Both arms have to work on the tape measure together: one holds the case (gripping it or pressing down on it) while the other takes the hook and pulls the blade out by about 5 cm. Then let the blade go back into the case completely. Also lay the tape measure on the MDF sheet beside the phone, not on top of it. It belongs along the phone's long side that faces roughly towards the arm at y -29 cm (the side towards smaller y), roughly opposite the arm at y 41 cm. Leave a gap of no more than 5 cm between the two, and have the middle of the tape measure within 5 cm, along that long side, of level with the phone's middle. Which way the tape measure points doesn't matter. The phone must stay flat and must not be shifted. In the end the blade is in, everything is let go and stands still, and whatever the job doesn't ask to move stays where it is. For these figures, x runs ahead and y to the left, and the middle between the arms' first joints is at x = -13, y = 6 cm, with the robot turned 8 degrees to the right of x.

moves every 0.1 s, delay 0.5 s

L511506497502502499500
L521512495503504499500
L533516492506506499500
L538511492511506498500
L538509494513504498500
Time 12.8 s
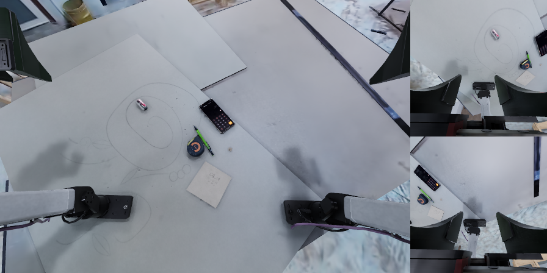C568 R595562304501589546600500498087 L399561310499589546600502498087

L525502499512501498500
L525503502511501498500
L528507502511501497500
L536513497511503497500
L526505499510501497500
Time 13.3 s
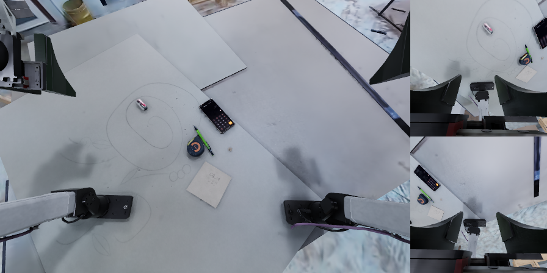C568 R595562304501589546600500498087 L409569306505589545599500489087

L525503501511500496500
L527505503512500496500
L535513498511503496500
L526505500510501496500
L526503503511500496500
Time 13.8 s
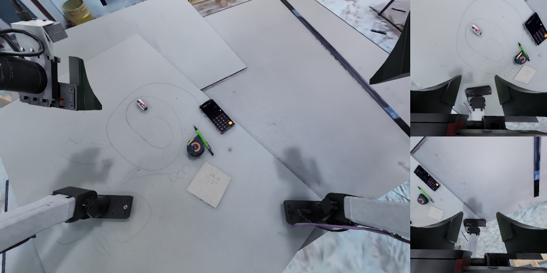C568 R595562304501589546600500498087 L422576302511586551598500480087

L529504503512500495500
L537511498512502495500
L526505501510500495500
L525503504511499494500
L529503504512499494500
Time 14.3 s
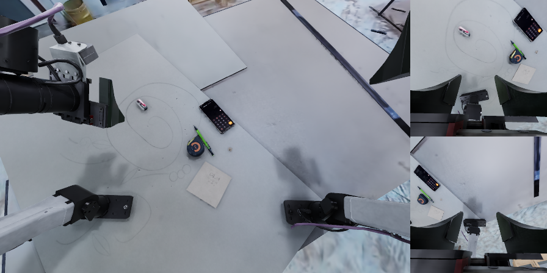C568 R595562304501589546600500498087 L433583299516582555596500474087

L536510499512502494500
L528504501510500494500
L527503504511499493500
L531504504511500492500
L538511500511502493500
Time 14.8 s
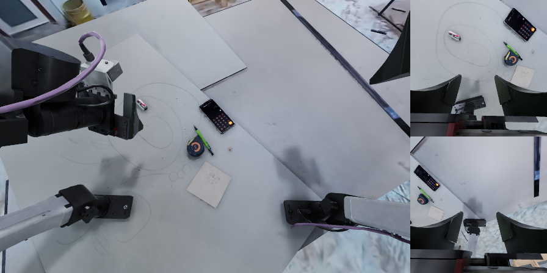C568 R595562304501589546600500498087 L444590297520578560594501467087

L529506502509501494500
L529506504509500493500
L532508504510500492500
L539515500510502493500
L530509501508501494500
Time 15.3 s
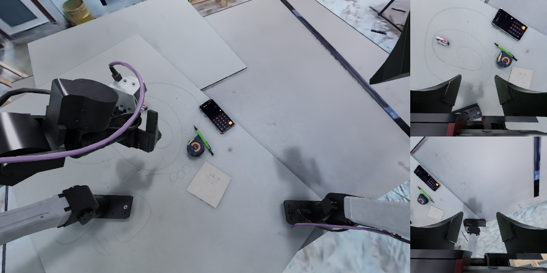C568 R595562304501589546600500498087 L455598293527572564592502460087

L530507503509501492500
L532506504510501491500
L534511500510502492500
L530510500508502493500
L525505503507500492500
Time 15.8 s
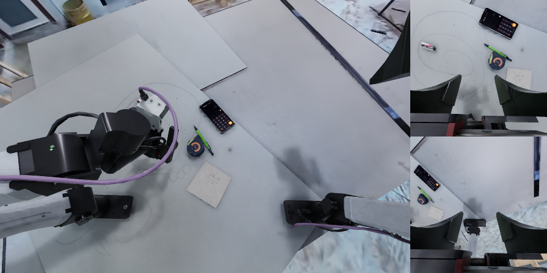C568 R595562304501589546600500498087 L466607290532568566588504453087

L521502505506498492500
L517503504505498493500
L514503502504498494500
L512502502503497495500
L511501502503497495500
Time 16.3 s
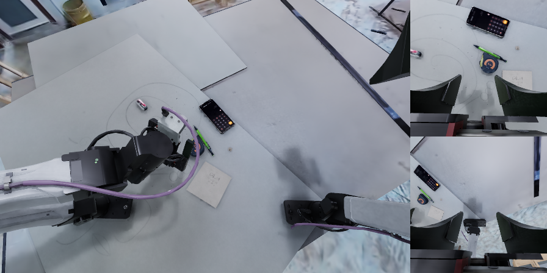C568 R595562304501589546600500498087 L475615288538563568585505448087

L510502502502498496500
L509502502502498496500
L509502501502498496500
L507500501502498496500
L506498501502498496500
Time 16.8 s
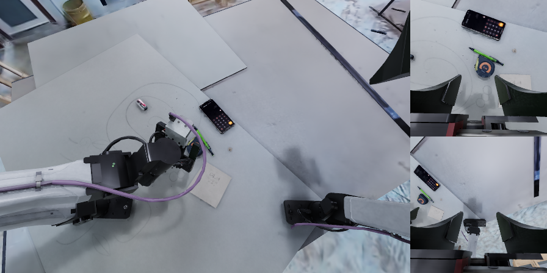C568 R595562304501589546600500498087 L479619288539560570585505448087

L504497502502498496500
L504497502502498497500
L503498501501498498500
L503497501501498498500
L503497501
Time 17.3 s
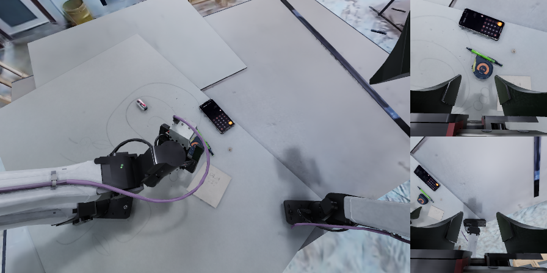C568 R595562304501589546600500498087 L481621288540559570585504448087

L503497501
L502497501
L502498501
L501498501
L501498501
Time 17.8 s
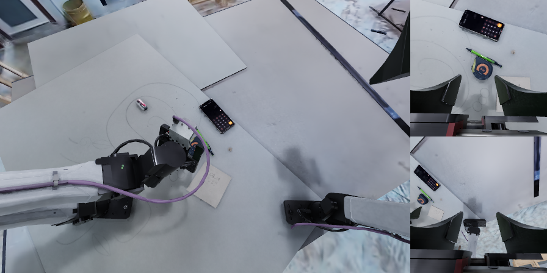C568 R595562304501589546600500498087 L482621288540558571586503449087

L501498500
hold
L501499500
L501499501
L501499501
L501499500
hold
L507508504
L513517507
L516526508500501500500
L517526509
R492504502501496501488 L516518507501502496500
R484508504503492503488 L513513506502502495500
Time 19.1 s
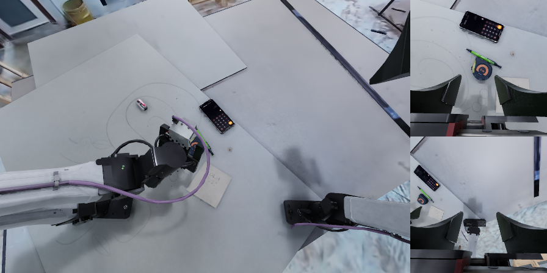C568 R595562304501589546600500498087 L482621289540557572586503450087

R472513508505486505481 L508508504501502496500
R461511511509480507488 L503507502
R466503510511482507492 L499507501
R464502512512481508488 L496508500
R462504514513479509489 L495509499499502502500
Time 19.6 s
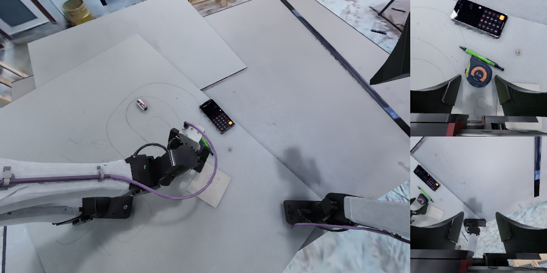C568 R595564305500589545600501499079 L486631290539559571586504450087

R466504512511481508493 L494509499499502503500
R462505513512480508488 L493509499499502503500
R460504514513479509488 L492510498499502504500
R464501511512481508492 L493509499499501503500
R462501512512480509488 L495506499
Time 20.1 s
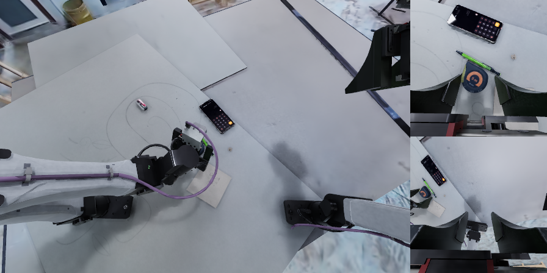C568 R584571307486588546598507516056 L490631291542555572586500450087

R460502514513478510488 L498503500
R464501510511481509492
R461502510512479510488 L499500500500500500460
R459503512513478510489 L499500500500500500460
R464502510511481509493 L499500500500500500460
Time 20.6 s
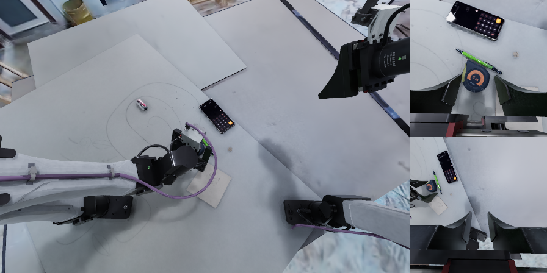C568 R572578310470583546592512538039 L488633291541556572586502449087

R461502510511479510500 L500500499499500500460
R458504513512478511500 L500500499499500500460
R463506510509480510500 L500500499499500500460
R461510510509479510500 L500493500
R459509511510478511500 L500487500
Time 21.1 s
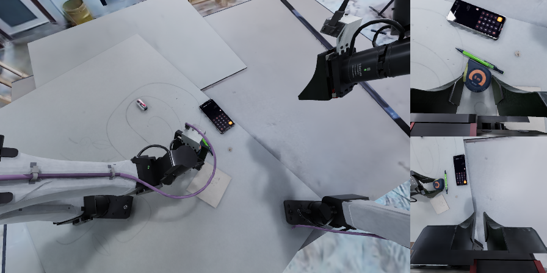C568 R560584312453577544580516557018 L488634291541556571586502449068

R463507509509480509500 L500486500
R460508509509478510500 L501476502501504498490
R458508509510477511500 L504466505502507494490
R464507506509480510500 L506465506503507493490
R461509505509479511500 L507460510505511490490
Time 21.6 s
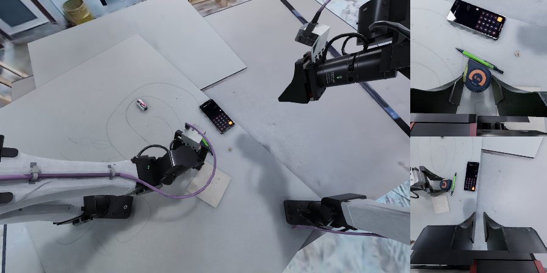C568 R548589315439569539566517574018 L488634291541557571586502448068

R459509505510477511500 L508461512505514489490
R464506505509480510500 L507466511505513490490
R461509503508478511500 L514463518507515487490
R459509503509477512500 L519461523508518484490
R464506502508480511500 L518463521507516485490
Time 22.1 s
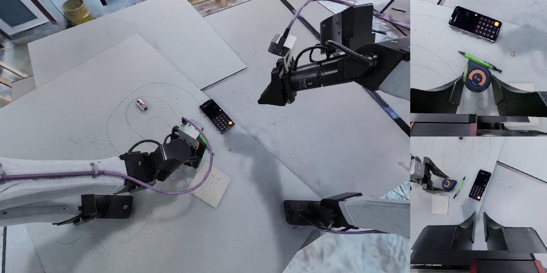C568 R536595318427562528546516587018 L487628292546557568583500444068

R461506502509478511500 L519466521508515484490
R461502503510478512500 L523470518509516485490
R464499504510480512500 L523473516508515486490
R465498503509480512500 L519476517508512487490
R469495502509482511500 L520474514508511488490
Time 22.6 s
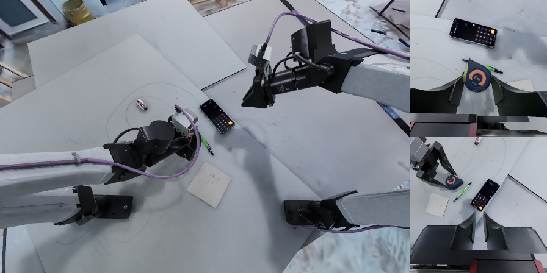C568 R523603319417555514525513596018 L485624298558554561575494434068

R470494503509483511500 L521472514509510487490
R476494500507486510500 L519471513509508488490
R479494499505489509500 L518470512509506489490
R481493499503492508500 L517470510509504490490
R481493500503494507500 L517471510509503491490
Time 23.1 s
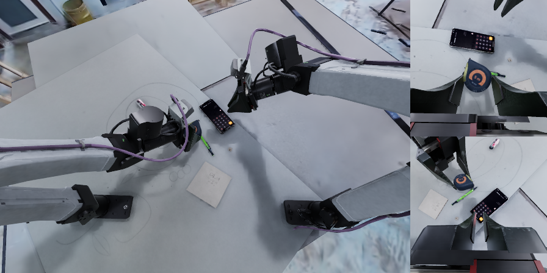C568 R513610319413549500505509599018 L486623303569549553566488426068

R482493500502495506500 L515472510508502492490
R483494500501495506500 L515473509508502493490
R484497500500496505500 L514475509507502493490
R485497499500496505500 L512478508506501494490
R487495499500497505500 L508485504504501496490
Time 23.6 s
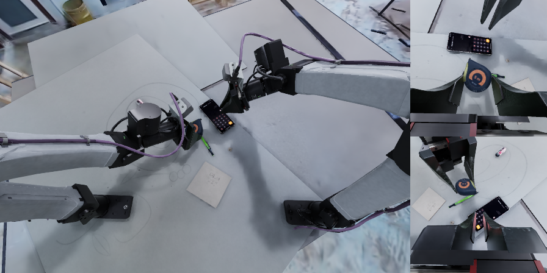C568 R507613319411545493494504600018 L487623305574546549561486422068

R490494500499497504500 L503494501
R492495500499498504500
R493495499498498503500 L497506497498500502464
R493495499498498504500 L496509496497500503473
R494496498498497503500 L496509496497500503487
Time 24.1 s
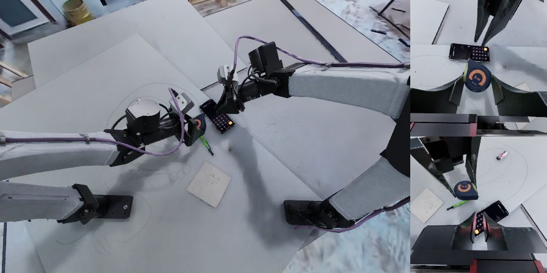C568 R503613319410544492492501600018 L490617307577538551559487420067

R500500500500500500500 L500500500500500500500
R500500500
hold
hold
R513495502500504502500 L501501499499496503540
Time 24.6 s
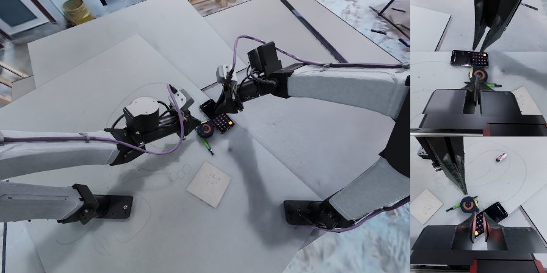C568 R502613319410543492492501600018 L492614308579534552558488420000

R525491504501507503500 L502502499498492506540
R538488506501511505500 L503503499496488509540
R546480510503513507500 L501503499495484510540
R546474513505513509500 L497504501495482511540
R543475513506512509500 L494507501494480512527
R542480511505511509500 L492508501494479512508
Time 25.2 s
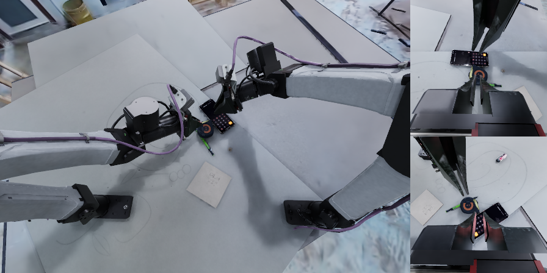C568 R502614319410542492492502600018 L492614308578535552558488420024

R542483510504511509500 L492509501494478512500
R542484511504511509500 L490512501493478513500
R542484512505511509500 L489515501493478514500
R541484512505511508500 L488519500492478515500
R542485512505511508500 L487524498492478517500
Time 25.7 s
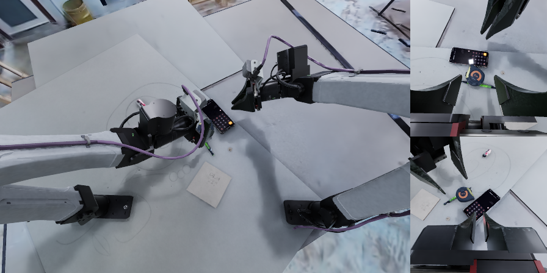C568 R519612324408537509510502600018 L496614307568544559568493427085

R542485513505511508500 L486524497492478517500
R540485512505511508500 L485523497493479517500
R528487507505507506500 L483520498495482514500
R523489505504506505500 L482520498495483514500
R520492504504505504500 L482520497495483515500
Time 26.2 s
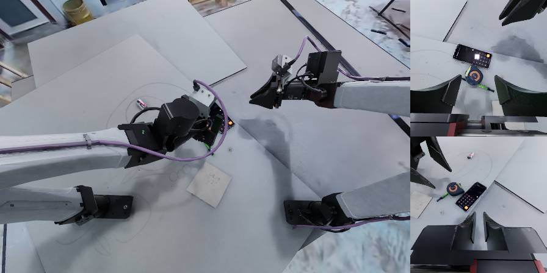C568 R537611330408529525527502596018 L499612307551552568581497441086

R522495504503505504500 L485519497496484514500
R522497503502505504500 L485518496496485514500
R516499501501504503500 L483518496497487513500
R513502500500503503500 L483516497498488512500
R511505499499503502500 L483516497498489512500
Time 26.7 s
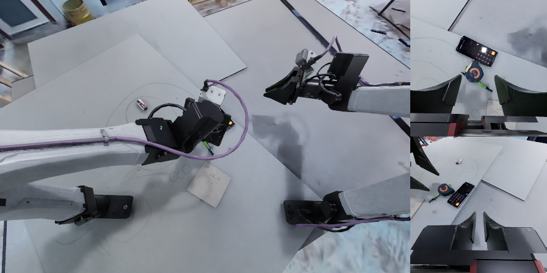C568 R549608336410522538539501592018 L500614306533562572590504456086

R512506499499503502500 L484515497498489512500
R513506499498503502500 L485515498499490511500
R513506499498503502500 L484514497499490511500
R512505499499503502500 L483514497499491511500
R509505498499502502500 L484513498499492511500
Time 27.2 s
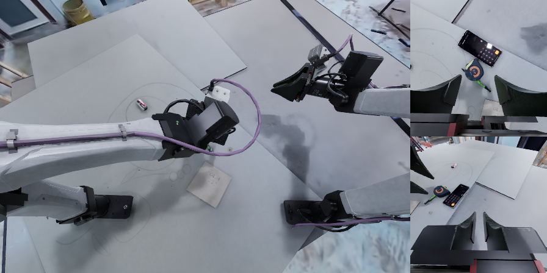C568 R555606339412517544544499590018 L500616306520567572593509465086

R506505497 L485512498500493510500
R504505496 L485512498501495509500
R504506496 L485511498501495509500
R504506496 L486511498501496508500
R504506496 L487510498500497507500
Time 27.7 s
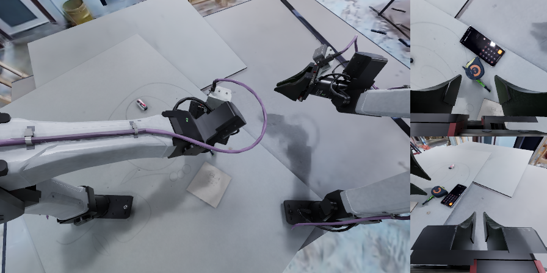C568 R558606340413516546547500588018 L500617306513569571595512471086

R504505496 L491506499500498505500
R503503498 L494503499501498503500
L497501500
hold
hold
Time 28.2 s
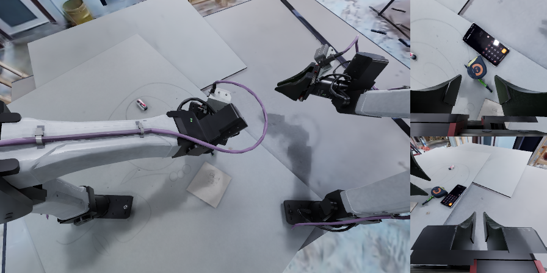C568 R559606340413515547547501588018 L498619305507570571595516475086

hold
hold
L501509506499499500500
L502518512499498500500
L502526516500497500500
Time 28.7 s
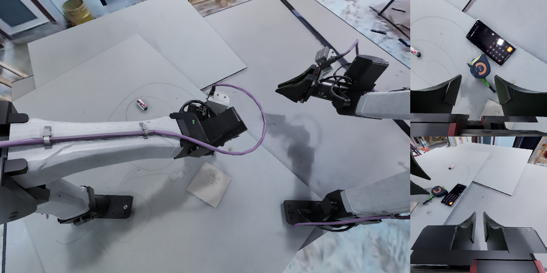C568 R560607339413515547548502588018 L496620305503569572595520477086

L504528517500497498500
L505522517501497496500
L504517514502498495500
L503512510502499495500
L501510507501499496500
L498509506
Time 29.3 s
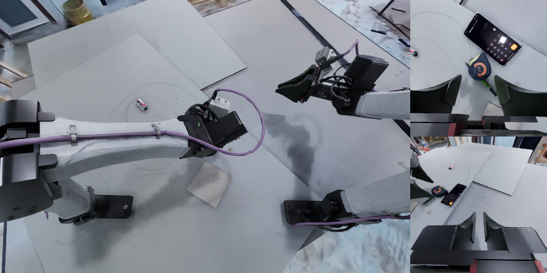C568 R560607339413515547548502588018 L496627306500571571594524477086

L497508505
L496507505
L495507505
L495507505
L495507505
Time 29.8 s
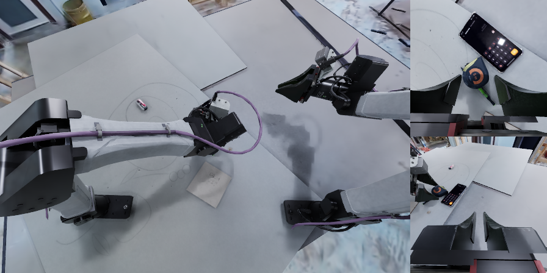C568 R560607339413515547548502588018 L498631308501569572596521479086

L495506503499499500460
L498504501499500500460
L500502499500501500460
L501502499499501500460
L500502498499501500460
L500502498499501500460
